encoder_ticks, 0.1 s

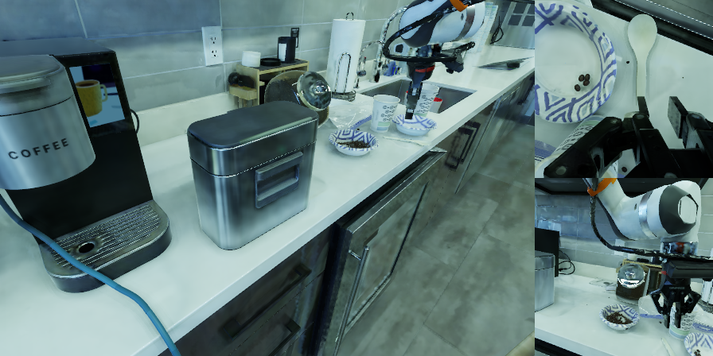R joints -9 26 -10 -100 -1 128 -54, 628 -228 100, 0 -10 -99, -58 81 -8, 26. Camera 85 572 401, 74 -40 -54, -47 -88 2
1943,2344,1932,909,2042,3507,1428,26

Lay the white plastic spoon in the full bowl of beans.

1947,2358,1925,901,2033,3531,1445,26
